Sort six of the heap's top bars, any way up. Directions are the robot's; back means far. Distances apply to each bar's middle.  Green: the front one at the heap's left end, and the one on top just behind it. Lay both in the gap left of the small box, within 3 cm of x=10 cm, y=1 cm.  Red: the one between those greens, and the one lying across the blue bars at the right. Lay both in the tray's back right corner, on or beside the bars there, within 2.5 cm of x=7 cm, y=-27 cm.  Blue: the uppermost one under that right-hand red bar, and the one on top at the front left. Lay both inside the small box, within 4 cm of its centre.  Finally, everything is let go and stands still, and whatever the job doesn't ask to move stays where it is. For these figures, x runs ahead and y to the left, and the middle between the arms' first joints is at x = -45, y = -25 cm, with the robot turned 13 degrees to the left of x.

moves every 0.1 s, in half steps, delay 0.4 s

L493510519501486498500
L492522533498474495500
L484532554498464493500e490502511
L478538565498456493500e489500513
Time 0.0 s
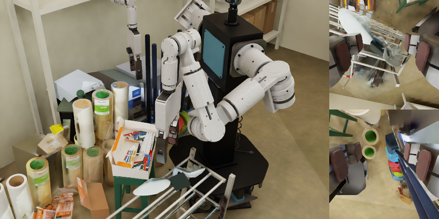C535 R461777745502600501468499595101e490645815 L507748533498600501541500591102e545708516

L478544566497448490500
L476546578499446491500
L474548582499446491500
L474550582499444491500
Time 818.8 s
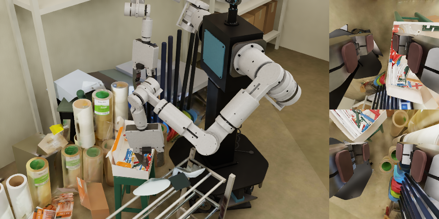C535 R472779697491599490429500570070e469655786 L490815587514596524401511511054e546741536

L497478501
L497476501
L481492493498498516500
L466508481497494531500
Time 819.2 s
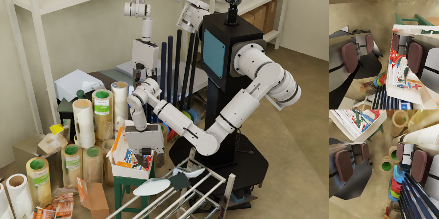C535 R472779697491599490429500570071e469655786 L490814585514596524401512511054e546741535

L472516477497494531500
L477514481497496526500
L491508490499498515500
L501504498
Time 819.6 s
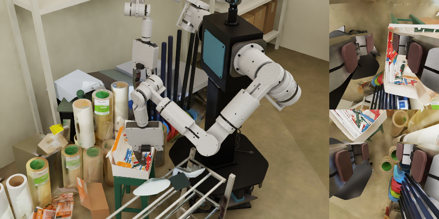C535 R472779697491599490429500570070e469655786 L486811585505597524400503509054e547742533

hold
hold
hold
hold
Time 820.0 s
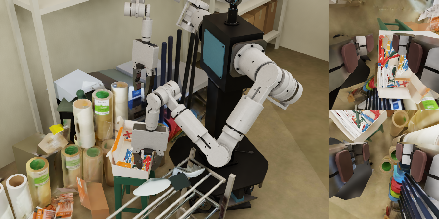C535 R472779697491599490429500570070e469655786 L483813581490597522401489507054e557749528

hold
hold
hold
hold
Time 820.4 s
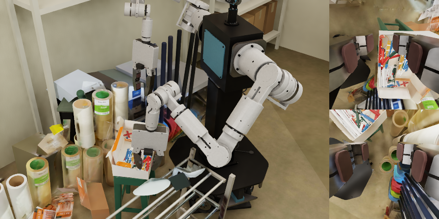C535 R472779697491599490429500570071e469655786 L483813581490597522401489507054e557749528

hold
hold
hold
hold
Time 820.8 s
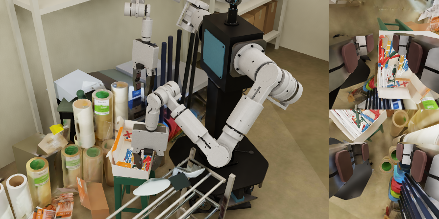C535 R472779697491599490429500570070e469655786 L483813581490597522401489507054e557749528

hold
hold
hold
hold
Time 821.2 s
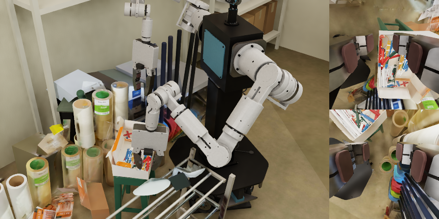C535 R472779697491599490429500570070e469655786 L483813581490597522401489507054e557749528

hold
hold
hold
hold
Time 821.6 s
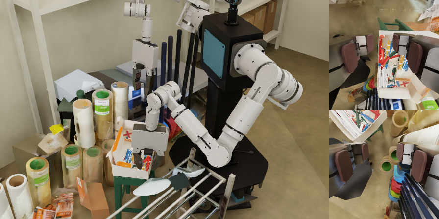C535 R472779697491599490429500570071e469655786 L483813581490597522401489507054e557749528

hold
hold
hold
hold
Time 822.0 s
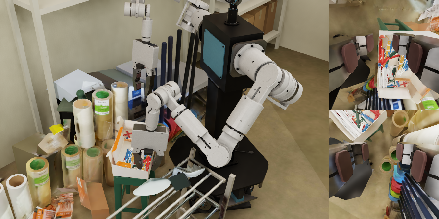C535 R472779697491599490429500570070e469655786 L483813581490597522401489507054e557749528

hold
hold
hold
hold
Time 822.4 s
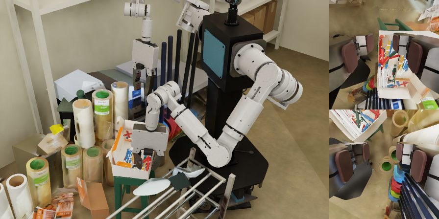C535 R472779697491599490429500570070e469655786 L483813581490597522401489507054e557749528

hold
hold
hold
hold
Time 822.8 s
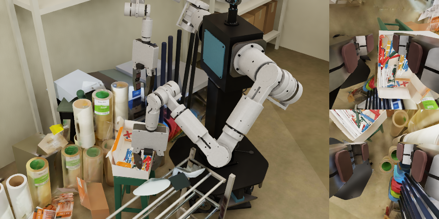C535 R472779697491599490429500570071e469655786 L483813581490597522401489507054e557749528

hold
hold
hold
hold
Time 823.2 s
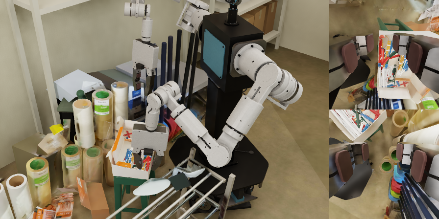C535 R472779697491599490429500570070e469655786 L483813581490597522401489507054e557749528

hold
hold
hold
hold
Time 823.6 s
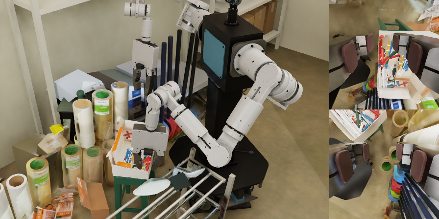C535 R472779697491599490429500570070e469655786 L483813581490597522401489507054e557749528

hold
hold
hold
hold
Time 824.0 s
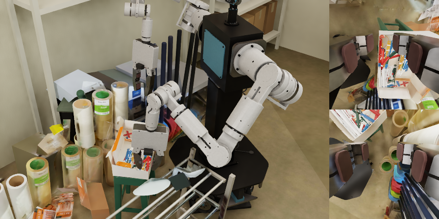C535 R472779697491599490429500570071e469655786 L483813581490597522401489507054e557749528

hold
hold
hold
L500500500500500500483
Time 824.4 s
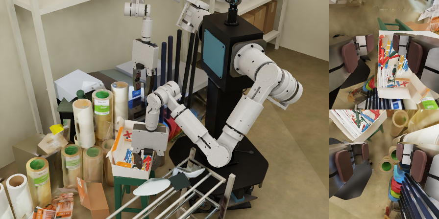C535 R472779697491599490429500570070e469655786 L483813581490597522401489507054e557749528

L502504501498500499483
L502504501
L502504501500500500510
L501504503
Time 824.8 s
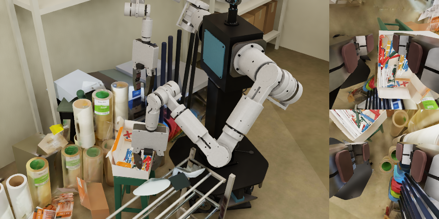C535 R472779697491599490429500570070e469655786 L483813581490597522401489507043e557749528

L501506503
L501504503500500500510
L501504503
L502504501
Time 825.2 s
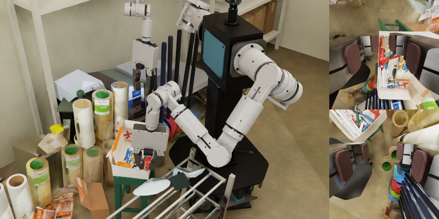C535 R472779697491599490429500570071e469655786 L483814581490597521401489507029e557749528

L502504501500500500510
L501504503
L501506503
L500504500500500500510
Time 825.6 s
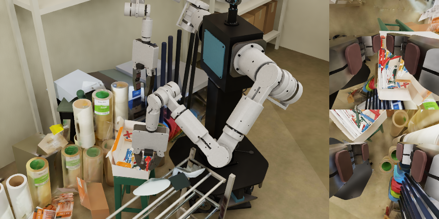C535 R472779697491599490429500570070e469655786 L483815582490597521401489507031e557750528

L500504500
L500506500
L500506500500500500509
L500504500
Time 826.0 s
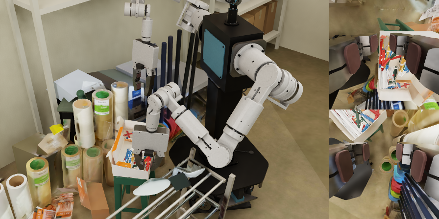C535 R472779697491599490429500570070e469655786 L483816582490597521401489507037e558751528

L500504500
L500504500500500500509
L500506500
L500506500
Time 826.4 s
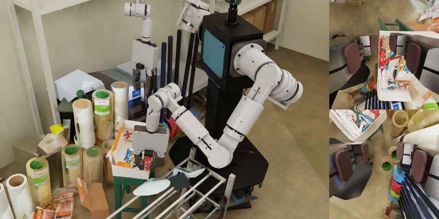C535 R472779697491599490429500570071e469655786 L483816582490597522401488506030e558751528

L499504502500500500508
L500504500
L500504500
L499506502501500498507
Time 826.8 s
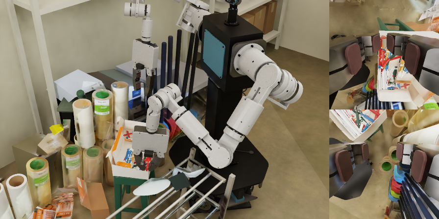C535 R472779697491599490429500570070e469655786 L483817583490597522401488506031e558751528

L500506500
L498504499
L500504500500500500507
L500504500
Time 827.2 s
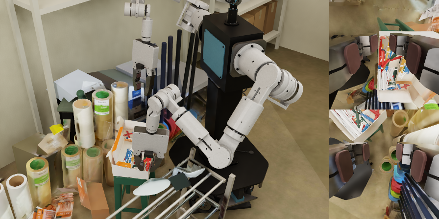C535 R472779697491599490429500570070e469655786 L483818582490597522401488506037e558752529

L500504500
L500506500
L500500500
L500500500
